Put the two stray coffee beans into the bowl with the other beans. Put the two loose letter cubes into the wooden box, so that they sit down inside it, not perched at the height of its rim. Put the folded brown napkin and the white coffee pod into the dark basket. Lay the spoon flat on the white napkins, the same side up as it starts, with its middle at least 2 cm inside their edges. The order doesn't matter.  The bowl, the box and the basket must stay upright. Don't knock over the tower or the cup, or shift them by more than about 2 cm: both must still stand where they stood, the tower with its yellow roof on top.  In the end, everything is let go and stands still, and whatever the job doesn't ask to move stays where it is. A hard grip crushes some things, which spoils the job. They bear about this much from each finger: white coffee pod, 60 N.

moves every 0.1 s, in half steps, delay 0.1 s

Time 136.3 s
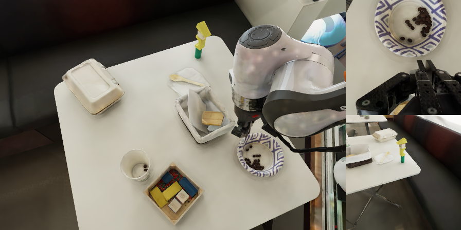C564 R558659309518598487440501420009e631518287

R589594449500488504491
R566598461500490504491
R534582478500492504491
R510570488498494504491
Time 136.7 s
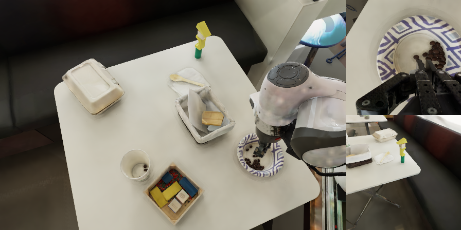C564 R574673301519598488444501417009e632518286

R492552496
R484538500
R482522500
R480510500
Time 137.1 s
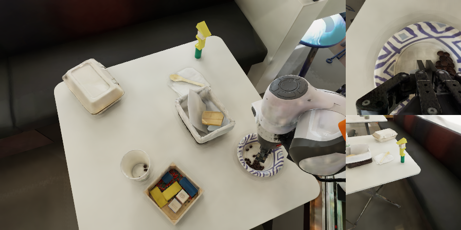C564 R577681300518598488444500417009e625520288

R478502500500496502514
R476500500500496504512
R476500500500496504512
R480500500
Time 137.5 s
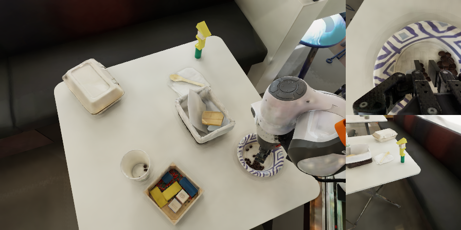C564 R576682301518598488445500417019e623520289

R488502500
R494502500
hold
hold
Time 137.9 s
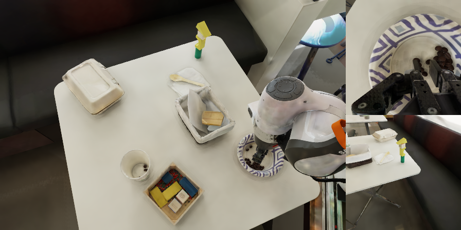C564 R574682300517598488446499416021e622520289

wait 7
R500488500
R500478500
R502454500500500500516
R506432498500500498516
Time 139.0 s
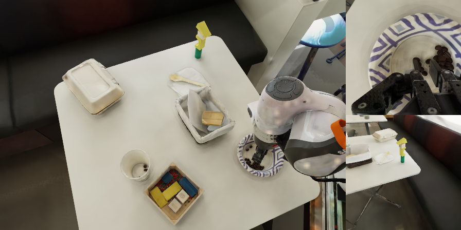C564 R574682301517598488446499416022e624520288

R518394496500500498540
R528364496502500498540
R538352498504502498540
R548354502506502500540
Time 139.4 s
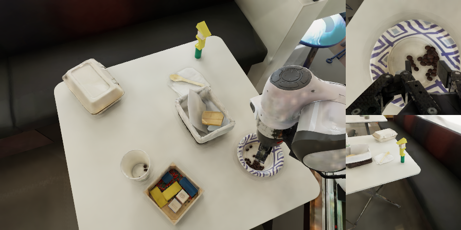C564 R573670299517597486447497415047e636518285

R554380505508504500536
R558404509508504498527
R554450511508506496519
R546488516508506496510
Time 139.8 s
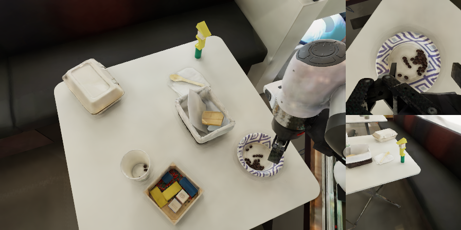C564 R576652297516598485448496415083e657517278

R538506518508506494500
R532510520508506494500
R524506522508506494500
R518502522508506496500
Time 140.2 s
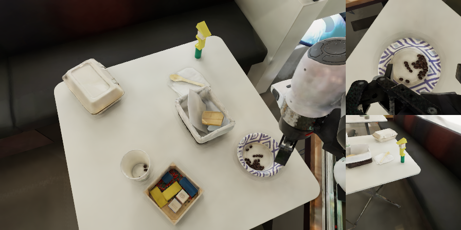C564 R579652296516598485447496415088e662518277

R518500522508506496500
R518500522508504496500
R516500518506504496500
R510498512
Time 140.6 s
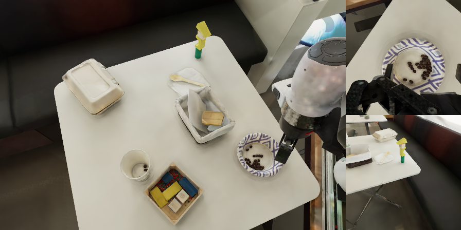C564 R580652298517598487446498416088e662518277

R506498506
R504498500
R504498498
hold
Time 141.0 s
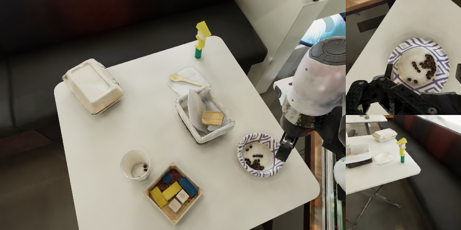C564 R581652299517598488445500416088e662518277

hold
hold
hold
hold
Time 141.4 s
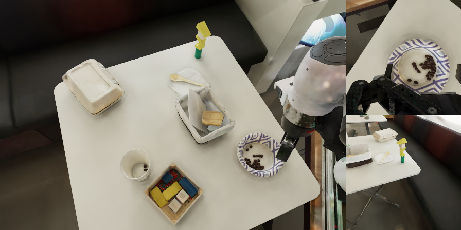C564 R582652299517598488445500416088e663518276

hold
hold
hold
hold
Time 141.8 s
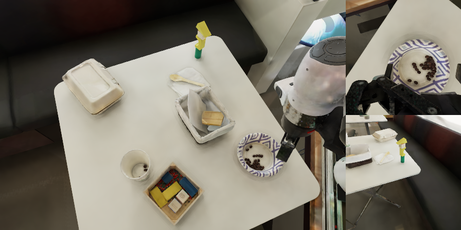C564 R582652299517598488445500416088e663518276

hold
hold
hold
hold
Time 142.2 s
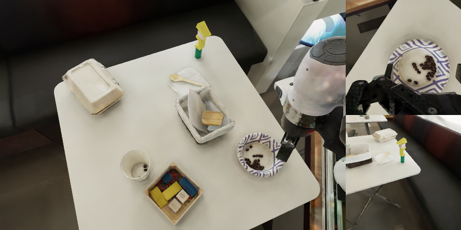C564 R582652299517598488445500416088e663518276

hold
hold
hold
hold
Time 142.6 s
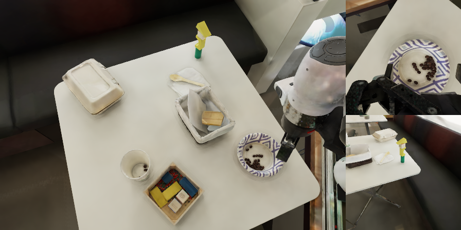C564 R582652299517598488445500416088e663518276

done
